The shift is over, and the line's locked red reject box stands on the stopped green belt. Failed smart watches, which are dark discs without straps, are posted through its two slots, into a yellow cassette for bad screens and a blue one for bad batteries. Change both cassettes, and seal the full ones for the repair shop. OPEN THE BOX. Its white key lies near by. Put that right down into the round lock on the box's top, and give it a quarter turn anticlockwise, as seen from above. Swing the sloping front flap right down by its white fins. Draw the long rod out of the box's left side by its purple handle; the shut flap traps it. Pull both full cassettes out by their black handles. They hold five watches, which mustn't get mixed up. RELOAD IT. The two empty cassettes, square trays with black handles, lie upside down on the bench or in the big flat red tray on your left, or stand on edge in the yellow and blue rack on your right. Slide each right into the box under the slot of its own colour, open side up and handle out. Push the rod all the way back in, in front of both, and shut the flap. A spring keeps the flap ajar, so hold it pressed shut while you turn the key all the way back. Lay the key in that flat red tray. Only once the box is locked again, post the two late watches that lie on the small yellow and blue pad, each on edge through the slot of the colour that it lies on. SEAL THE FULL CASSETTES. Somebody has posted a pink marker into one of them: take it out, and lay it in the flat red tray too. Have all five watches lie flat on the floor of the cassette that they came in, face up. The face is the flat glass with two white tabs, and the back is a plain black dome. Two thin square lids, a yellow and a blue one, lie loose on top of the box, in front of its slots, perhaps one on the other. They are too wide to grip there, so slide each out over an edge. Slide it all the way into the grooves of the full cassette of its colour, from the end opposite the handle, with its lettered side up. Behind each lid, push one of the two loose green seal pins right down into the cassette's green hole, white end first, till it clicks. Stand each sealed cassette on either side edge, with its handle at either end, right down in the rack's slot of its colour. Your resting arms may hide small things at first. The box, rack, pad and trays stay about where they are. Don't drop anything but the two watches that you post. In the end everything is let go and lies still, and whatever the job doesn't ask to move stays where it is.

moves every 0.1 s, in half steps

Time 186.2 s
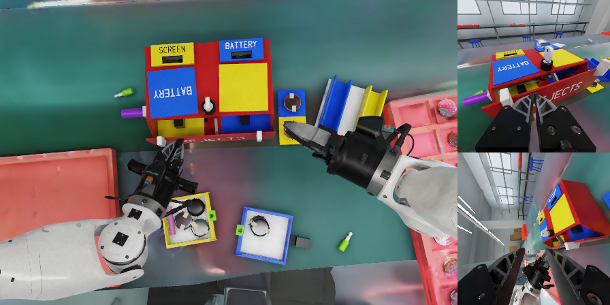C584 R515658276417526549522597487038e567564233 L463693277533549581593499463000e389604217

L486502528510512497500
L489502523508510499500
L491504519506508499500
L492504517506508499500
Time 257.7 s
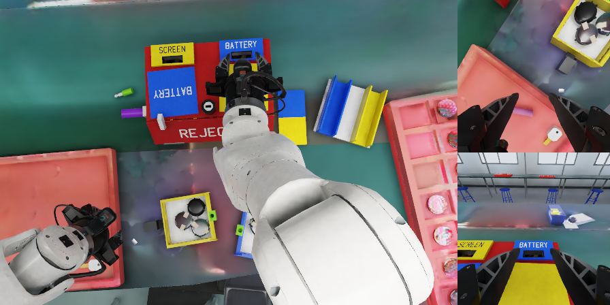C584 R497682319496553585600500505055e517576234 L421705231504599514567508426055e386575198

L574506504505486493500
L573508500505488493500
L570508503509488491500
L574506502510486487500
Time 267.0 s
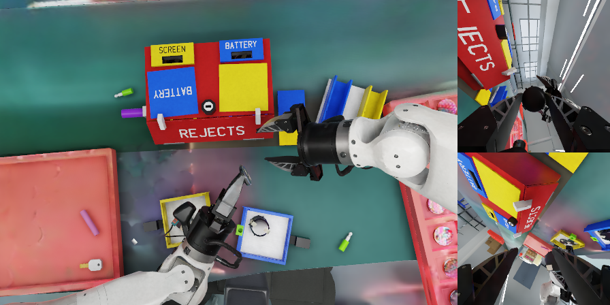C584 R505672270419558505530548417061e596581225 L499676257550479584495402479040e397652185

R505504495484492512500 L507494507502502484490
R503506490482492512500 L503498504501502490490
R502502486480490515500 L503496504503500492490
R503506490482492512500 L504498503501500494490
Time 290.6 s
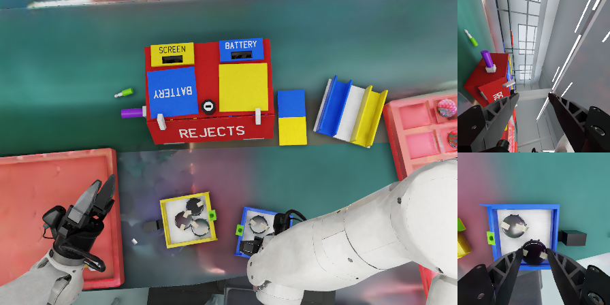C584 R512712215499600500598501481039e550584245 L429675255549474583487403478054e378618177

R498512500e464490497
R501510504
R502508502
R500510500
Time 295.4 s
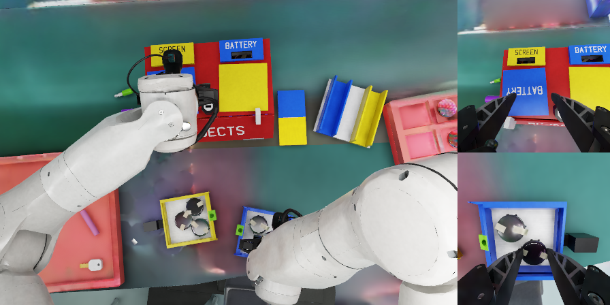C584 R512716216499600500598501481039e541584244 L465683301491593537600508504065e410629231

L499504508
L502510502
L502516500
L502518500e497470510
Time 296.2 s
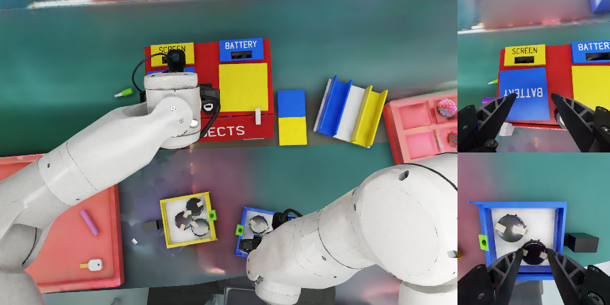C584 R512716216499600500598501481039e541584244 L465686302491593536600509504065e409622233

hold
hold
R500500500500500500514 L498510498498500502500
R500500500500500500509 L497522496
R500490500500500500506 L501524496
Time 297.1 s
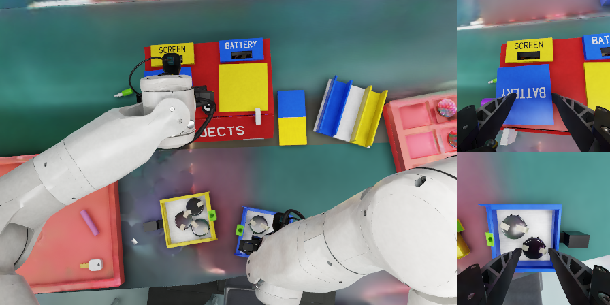C584 R512712216499600501598501481048e542580243 L461691302490593535599509504065e408619233

R500488500e495484495 L484500500
R500490500e495486495 L484500502
R500488500 L482500502e488478496
R500486498 L478500501e488476496
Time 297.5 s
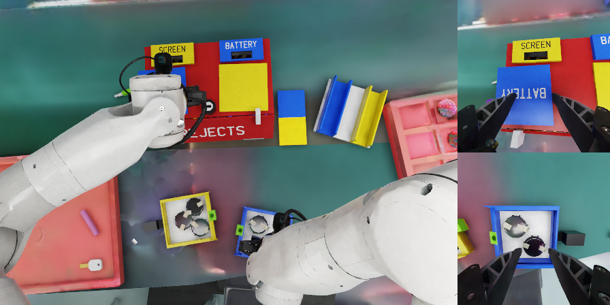C584 R512710216499600501598501481048e542577243 L458691302490593535600509504065e405617232

R500488498 L480498501
R500492498 L488500500
R500496498 L490500501
L488500500
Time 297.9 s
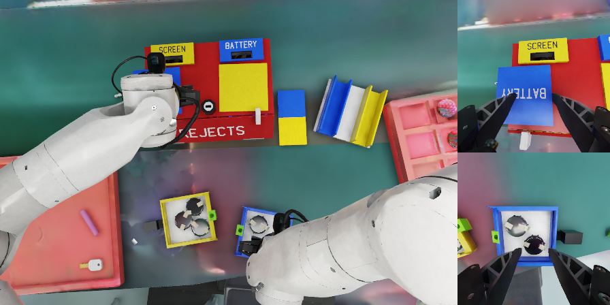C584 R512709216499600501598501481048e542576242 L455691302490593535599509504065e404615231

L486498500
L488498500
L490500501e494486499
L494500501e498484502
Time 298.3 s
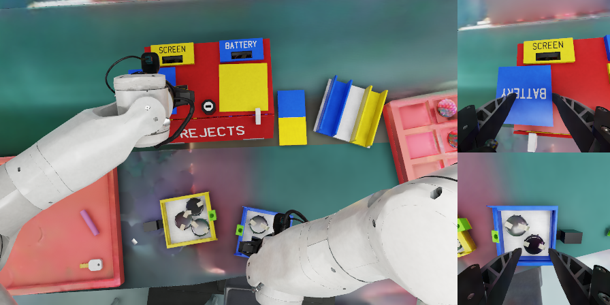C584 R512709216499600501598501481048e543576242 L452691302490593535599509504065e402614230

L502498500
L506498499
L506494499
L504490499
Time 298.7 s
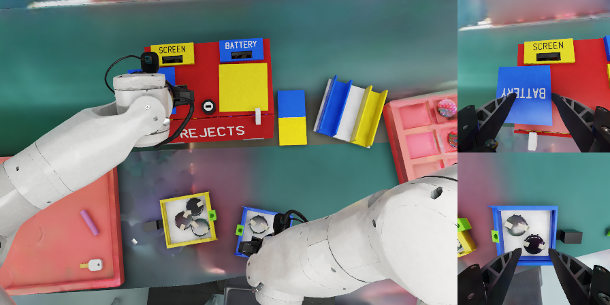C584 R512709216499600500598501481048e543576242 L452690302490593535599509504065e402613230

L504488501
L504488501
L502490500
L502490500
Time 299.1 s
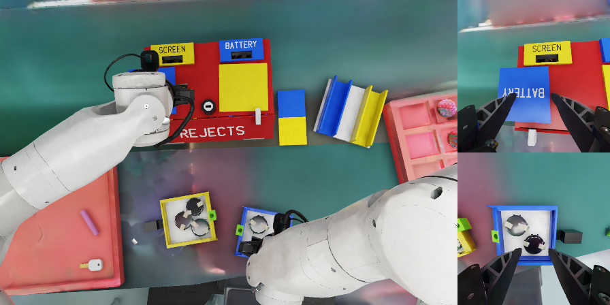C584 R512709216499600500598501481048e543576242 L453689302490593535599509504065e402612231

L502490500
L502488500e500482502
L502492500e500484502
L500496500
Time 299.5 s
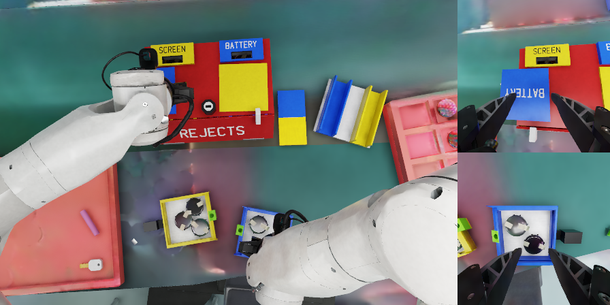C584 R512709216499600500598501481048e543576242 L453687302490593536599509504065e402610231

hold
hold
L499488496502502500460
L495476491506506503460
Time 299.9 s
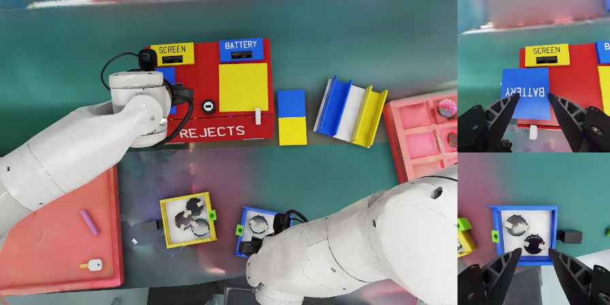C584 R512709216499600500598501481048e543576242 L452685302490593536599510503042e401609230

L495472491513516508472
L497476492519526511492
L498482488520528513500
L496482487522528515500
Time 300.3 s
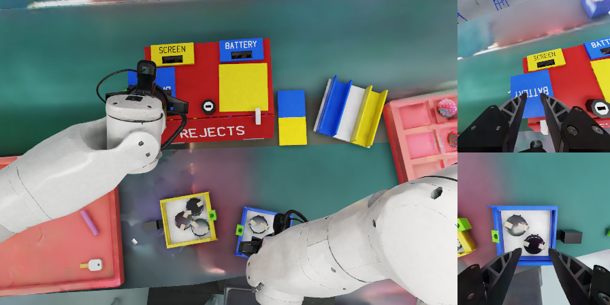C584 R512709216499600500598501481048e543576242 L450680301489585551598519489025e396608225

L496484485520528517500
L494486483520528517500
L494486483520526519500
L494488481518526519500e481490475
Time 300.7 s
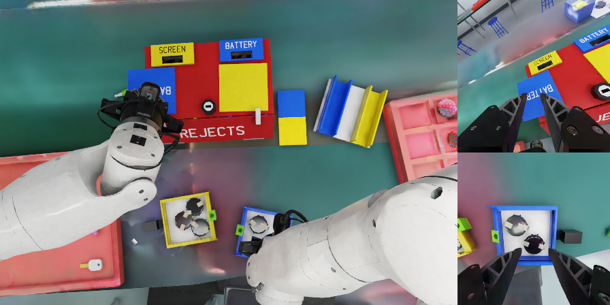C584 R512709216499600500598501481048e543576242 L448677298490575565590534475025e391608219

L495492479517524521500
L491492481519524521500
L491496479519524523500
L489502476517522522500
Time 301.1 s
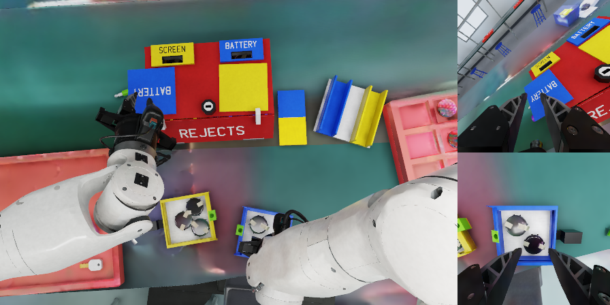C584 R512709216499600500598501481048e543576242 L446675295491563577578553467025e387607214

L489506476517520524500
L489508478519518525500
L491512479519518525500
L489514478517518526500
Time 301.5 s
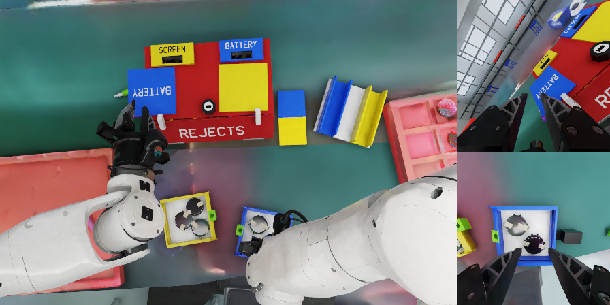C584 R512709216499600500598501481048e543576242 L444676292492549587562571466025e386609211

L489516480519516527500
L490518483519514527500
L490522483518514529500
L492518487520514529500
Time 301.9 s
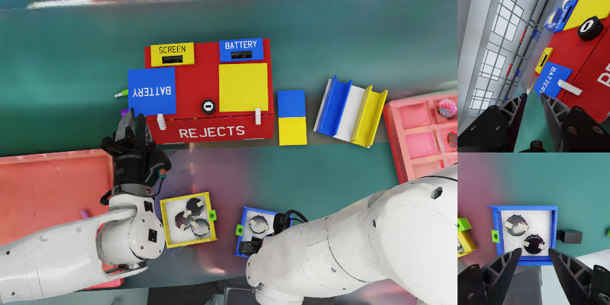C584 R512709216499600500598501481048e543576242 L442678288493534594542586472025e386612211

L492522487520510529500
L491522489520510529500
L493524489520508529500
L493522491520506529500
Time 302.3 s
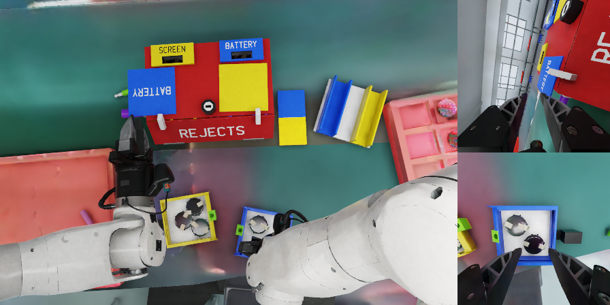C584 R512709216499600500598501481048e543576242 L440682286494517598522596484025e390618214

L497522492522508529500e514550498
L495520493522506531500e512554487
L491526493517502522500
L497522496512502514500
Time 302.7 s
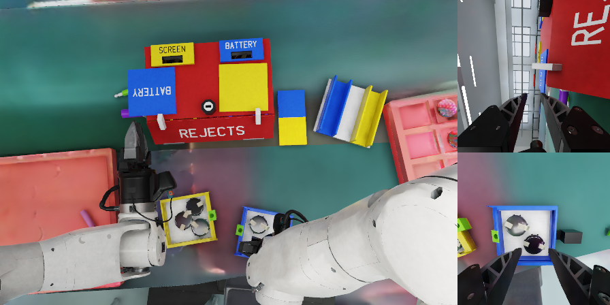C584 R512709216499600500598501481048e543576242 L439687285495503600504600497025e392627214

L497518496509502509500
L500508498505500505500e497522479
L500510498
L496512497
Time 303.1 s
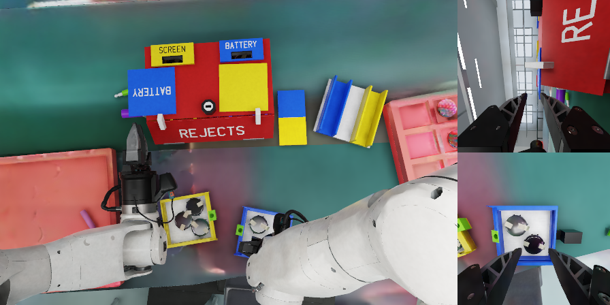C584 R512709216499600500598501481048e543576242 L438689284495500600500600500025e393631211

L497516496
L501514496e497518477
L502510498e494518471
L494506497
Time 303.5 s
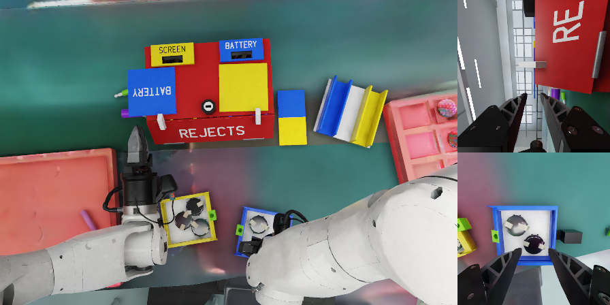C584 R512709216499600500598501481048e543576242 L438691284496500600501600500025e392634208

hold
hold
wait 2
L500500516500502500491
L498500530500502500491
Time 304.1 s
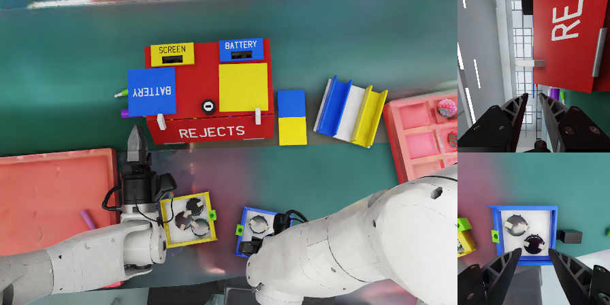C584 R512709216499600500598501481048e543576242 L438692285496500600500600500019e392634208

L499498526500500500495
L501498520e499506492
L501500520e499508490
L496500518
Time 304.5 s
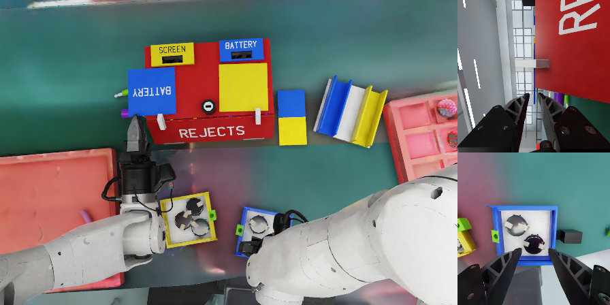C584 R512709216499600500598501481048e543576242 L438691290496500600500600500016e393634208

L500502516
L503498510
L502498512
L502498514e499506492
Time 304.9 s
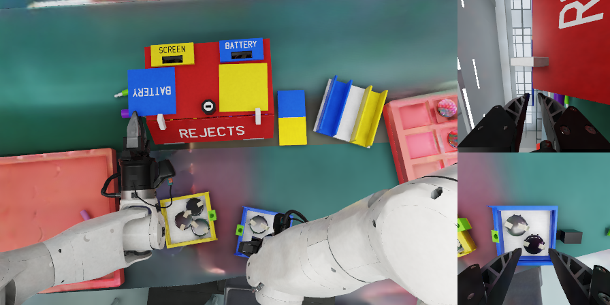C584 R512709216499600500598501481048e543576242 L438692292496500600500600500016e393634209

L502498516e499508492
L499502510
L499502504500502502484
L502500502500502500484
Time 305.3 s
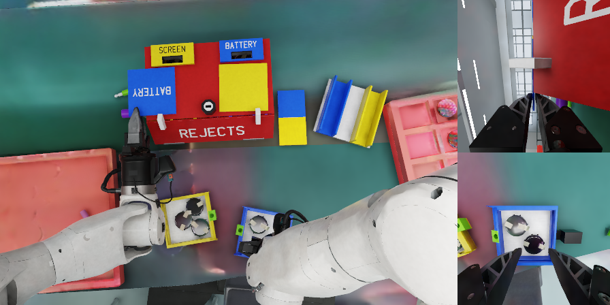C584 R512709216499600500598501481048e543576242 L438692294497500600500600500004e393635208

L500500502500500500495
L500500500
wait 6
R512500504e510498499
R543498514e538494499
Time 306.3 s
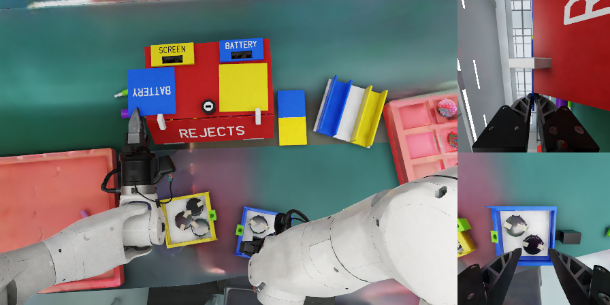C584 R513708217499600500598501482048e545576242 L438692294496500600500600500003e393635208

R576498518e571492497
R591498510e586494493
R583500495e580498491
R556500489e554500491
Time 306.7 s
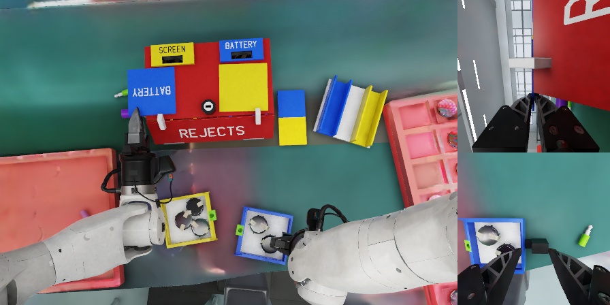C584 R529708218499600501598501482048e559575241 L438692294496500600500600500003e393635208

R525500493e523500495
R506500499
hold
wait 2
R502510502500500500495
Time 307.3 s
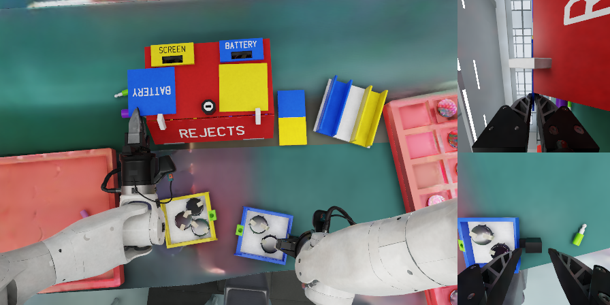C584 R531708218499600500598501481047e561575241 L438692294496500600500600500003e393635208

R502522502500498498495
R500526500e452512512
R498524498e444506511
R502522502
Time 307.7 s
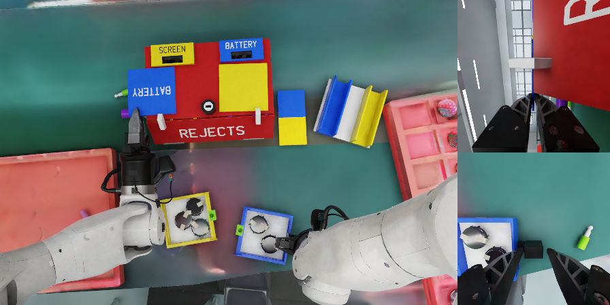C584 R530713218500600501598500482044e554577242 L438692294496500600500600500003e393635208

R502522500
R500522500e457510506
R500512500e447498501
R502504502500500500473
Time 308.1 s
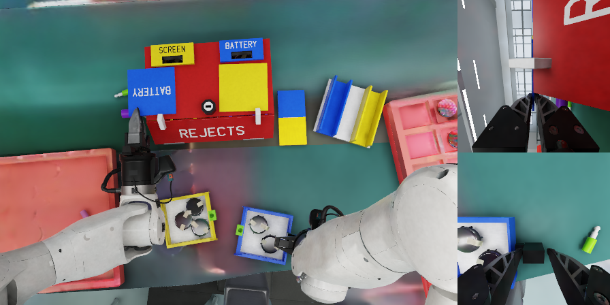C584 R530716217500600500598500482038e548579243 L438692294496500600500600500003e393635208

R501500504500500500473
R500500502500500500484
R500502502500500500486
R500502502500500500486
R500500502500500500486
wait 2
R500488502
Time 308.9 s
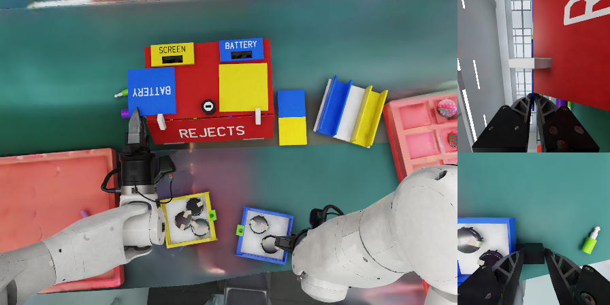C584 R531716218500600500598500482032e547578243 L438692294496500600500600500003e393635208

R500476500
R500470498e480460483
R499478496e472468486
R500478500
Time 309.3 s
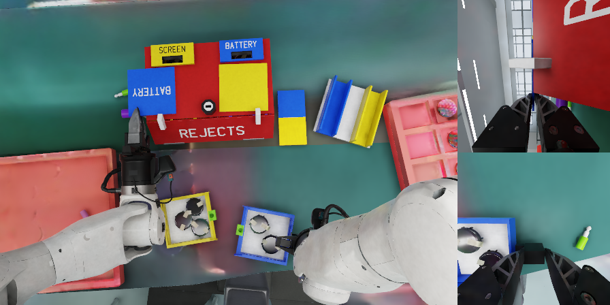C584 R531711218500600500598500482032e544572241 L438692294496500600500600500003e393635208

R500472498
R498478498
R498492498e487488492
R499498496e486496496
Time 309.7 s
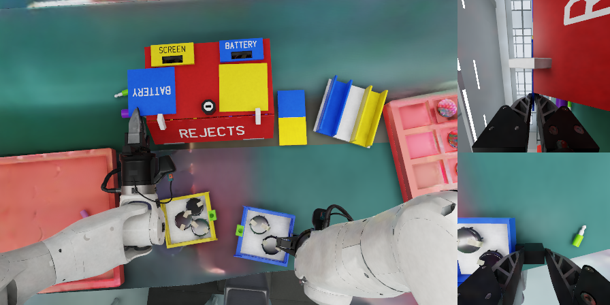C584 R531708218500600500598500482032e544569239 L438692294496500600500600500003e393635208

hold
hold
R501498496
hold
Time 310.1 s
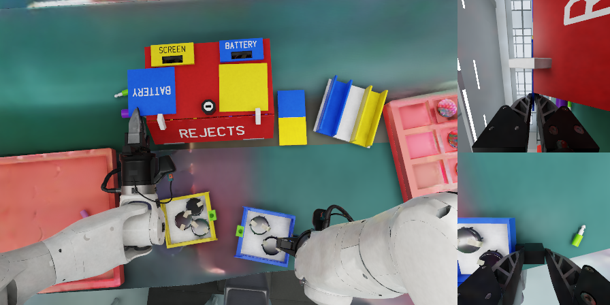C584 R531708218500600500598500482032e543568239 L438692294496500600500600500003e393635208

hold
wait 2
R495494507e512492498
R486474526496498503490e542474488
R479446554495492505490e577450470
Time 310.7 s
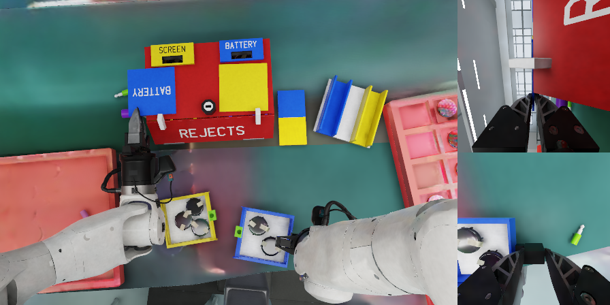C584 R530704220499600496599500484032e549565236 L438692294496500600500600500003e393635208

R482420586499484506490e599440453
R493406598506480503490e601444443
R507410598512482500490e586458443
R507436568510486499490e556476459
